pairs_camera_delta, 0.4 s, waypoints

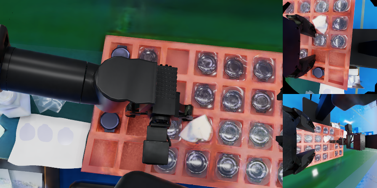R 270 48 772, -63 11 77, 10 -97 22, 73. L 42 53 933, 2 22 97, -100 -7 4, 77. Camera 906, 0 -22 -98

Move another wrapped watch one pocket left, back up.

R: position x=+0 y=+0 z=+0 rotation rx=+0.0 ry=+0.1 rz=-0.1 grip=-1 | L: position x=-4 y=+8 z=+1 rotation rx=-0.5 ry=-0.3 rz=+1.1 grip=-1
